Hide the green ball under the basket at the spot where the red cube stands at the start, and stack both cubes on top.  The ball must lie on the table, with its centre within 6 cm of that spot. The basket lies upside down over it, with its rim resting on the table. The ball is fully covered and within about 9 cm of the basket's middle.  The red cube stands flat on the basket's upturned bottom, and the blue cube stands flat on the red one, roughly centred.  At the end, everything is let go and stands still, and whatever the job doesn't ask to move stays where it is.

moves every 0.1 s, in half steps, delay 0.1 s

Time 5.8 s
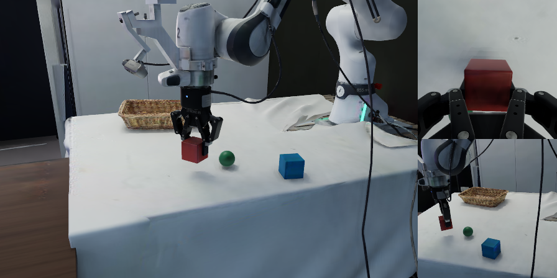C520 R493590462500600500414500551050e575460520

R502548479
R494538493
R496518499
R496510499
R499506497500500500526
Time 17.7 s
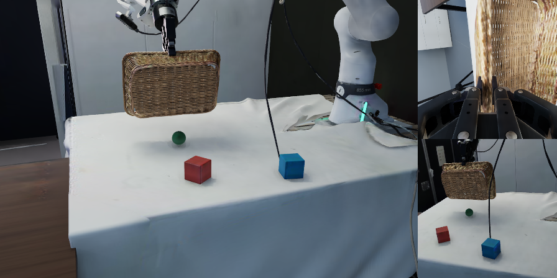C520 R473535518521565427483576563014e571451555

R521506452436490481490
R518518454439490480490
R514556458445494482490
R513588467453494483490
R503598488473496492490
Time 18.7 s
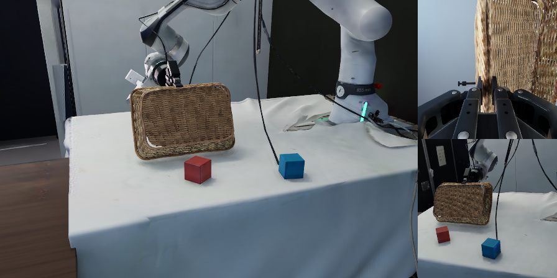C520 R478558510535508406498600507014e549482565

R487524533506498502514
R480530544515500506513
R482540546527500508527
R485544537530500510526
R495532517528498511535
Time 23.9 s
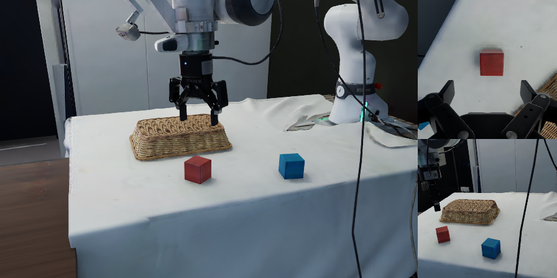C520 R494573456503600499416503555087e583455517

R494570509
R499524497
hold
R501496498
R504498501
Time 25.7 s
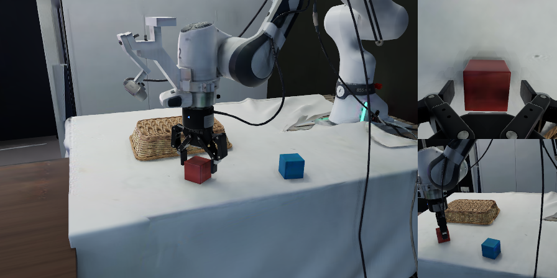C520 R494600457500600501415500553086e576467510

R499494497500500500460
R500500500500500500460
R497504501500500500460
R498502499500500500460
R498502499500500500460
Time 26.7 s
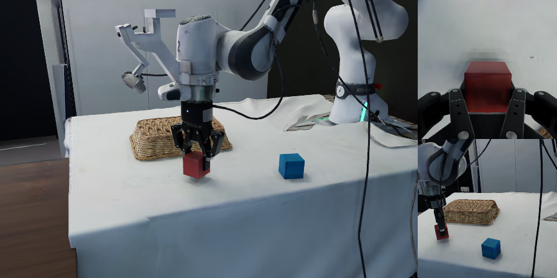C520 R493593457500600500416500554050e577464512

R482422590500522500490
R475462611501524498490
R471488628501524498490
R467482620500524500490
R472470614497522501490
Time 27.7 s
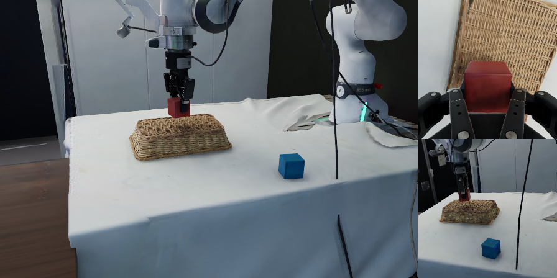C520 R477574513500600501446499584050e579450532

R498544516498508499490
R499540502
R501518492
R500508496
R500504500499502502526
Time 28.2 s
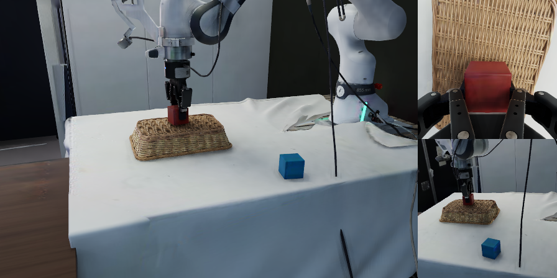C520 R477582517500600501451500587050e575452532

R500504500499500502526
R501500496500500500526
R501496498498500499521
R501496498498500499511
hold
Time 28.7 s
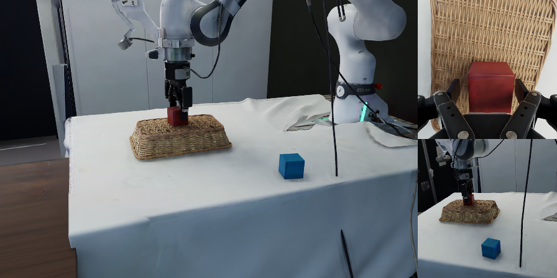C520 R476583517500600500451500587076e575453532

hold
hold
hold
R502468501
R502438501
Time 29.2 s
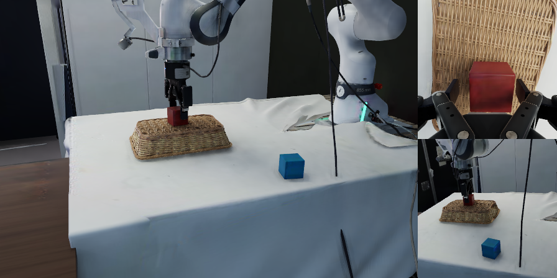C520 R477582517500600500451500587077e577451532

R523404485502506501500
R546396471502510501500
R585442443503512499500
R605484430503514499500
R612514428502514501500
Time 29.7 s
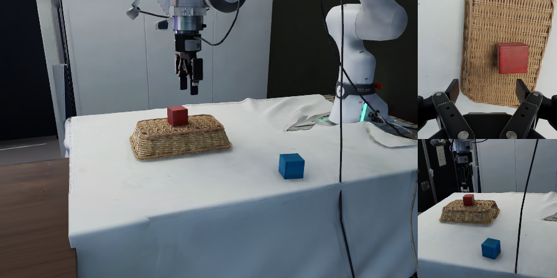C520 R488562508501600499457501590077e590441538

R607508426501512503500
R606496428501512503506
R605494430501514503506
R605500425501514503505
R607502426502514501500
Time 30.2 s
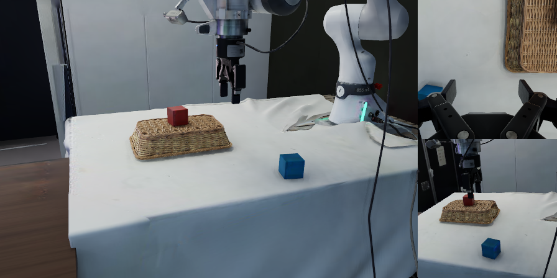C520 R517563489500600500468500595083e603435541

R604500427501514503500
R605500425499514502500
R605512425499514502500
R602522428500512500500
R567566449501512503500
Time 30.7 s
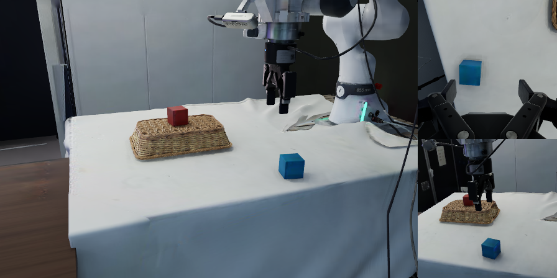C520 R545565469500600500480500598083e610434542

R540602469499512502500
R506606491500508500500
R498578495
R495522491
R498500495
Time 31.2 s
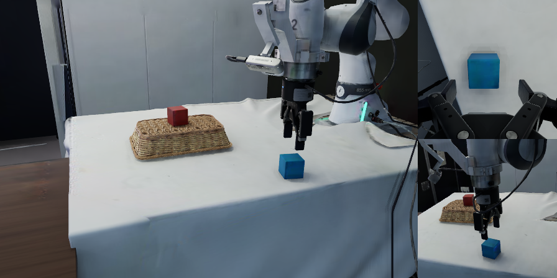C520 R553585464500600501487499599083e606438529

hold
hold
hold
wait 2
R500534500
R500566500
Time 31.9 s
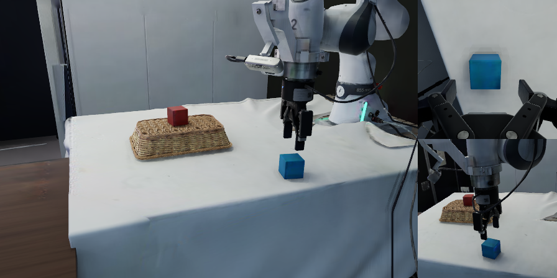C520 R553585463500600500486500599083e605439528

R498586499
R497574497
R495530491497500501460
R498506495497500501460
R499496497500500500460
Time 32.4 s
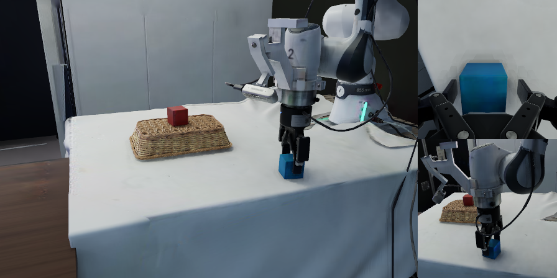C520 R553600463500600500486500599075e600445518

R500498500500500500460
R500500500500500500460
R498500499500500500460
R500500500500500500460
R500500500500500500460
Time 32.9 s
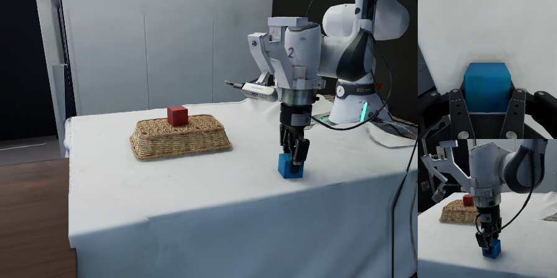C520 R553600463500600500486500599050e600445519

R497472503
R494442504500496500490
R460426531500492500490
R426434557502488501490
R398458578502488501490
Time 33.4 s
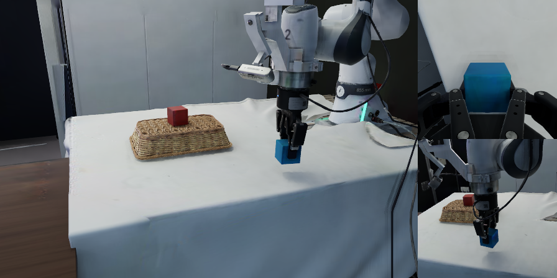C520 R548589466500600499482500598050e602440526

R397462575502488501490
R406458564501486498490
R405456566501486498490
R399458570501488498490
R401460570500488500490
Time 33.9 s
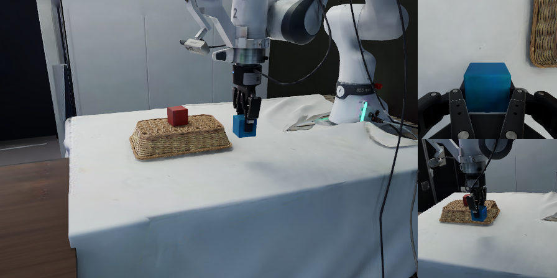C520 R521578485500600500471500596050e598439535

R403460565500486500490
R401460564500486500490
R401460566501488498490
R400460568501488498490
R401460566501486498490
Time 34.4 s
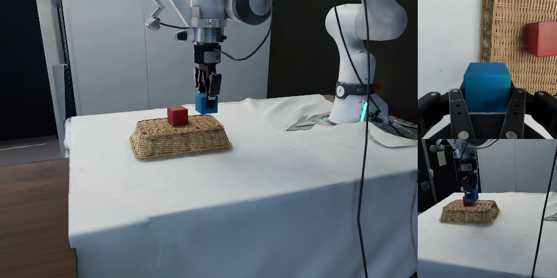C520 R496568504499600500460500592050e591440539

R401462564501486498490
R422492551501490498490
R443520535499492497490
R476542512
R489536500
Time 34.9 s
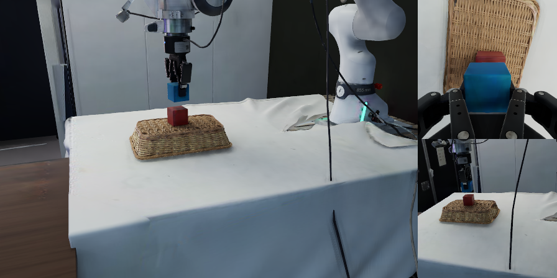C520 R476565518501600500451500587050e582445538

R500518496
R501512498
R499508502499500502526
R498506499499500502526
R501502498500500500526
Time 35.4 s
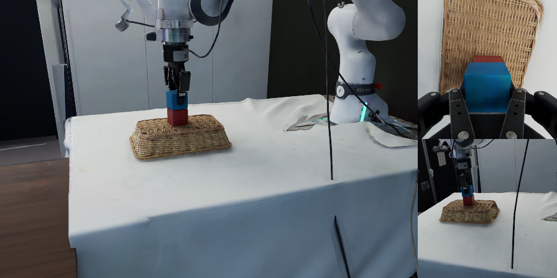C520 R476570518500600500451500587053e579448537

R501500498500500500520
R500498500500500500511
hold
hold
hold
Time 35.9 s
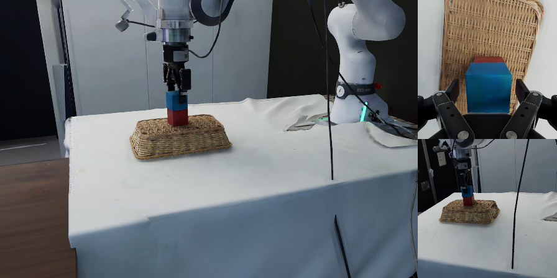C520 R476570517500600500451500587076e580447538

R502468501
R502436501
R514396503502500501511
R527382508503500499511
R539412509503500499509
R542444513
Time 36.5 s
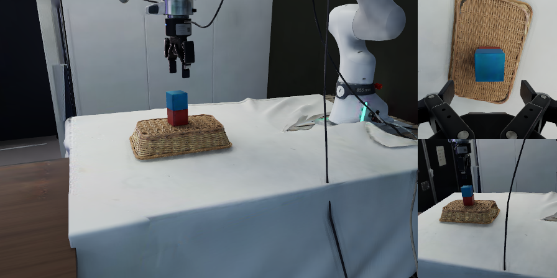C520 R479549518500600500450500587087e587441542

R526488510
R509502504
R494504498
hold
hold
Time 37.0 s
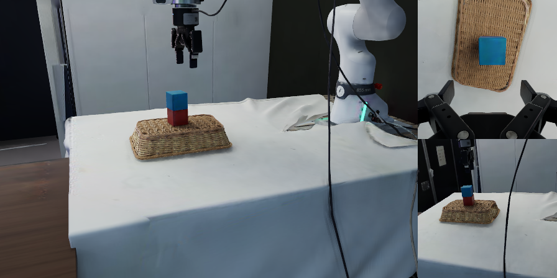C520 R483545519500600500450500587087e593438545

hold
hold
hold
hold
hold
hold
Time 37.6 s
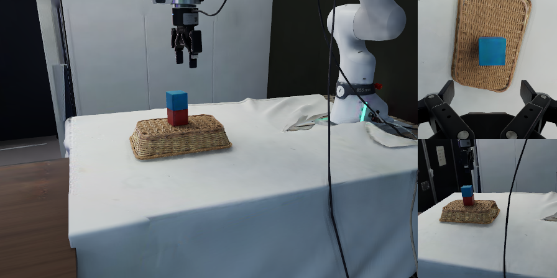C520 R483545519500600500451500587087e593438545

hold
hold
hold
hold
hold
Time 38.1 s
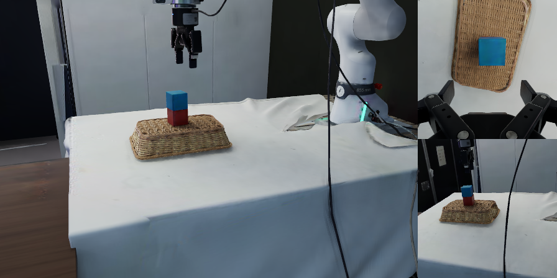C520 R483545519500600500451500587087e593438545

hold
hold
hold
hold
hold
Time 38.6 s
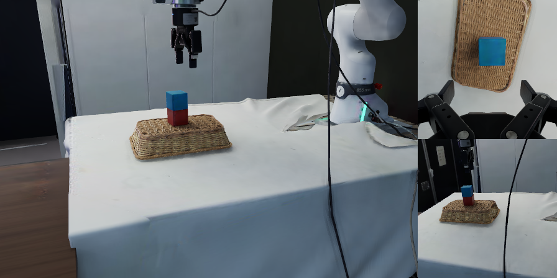C520 R483545519500600500451500587087e593438545

done
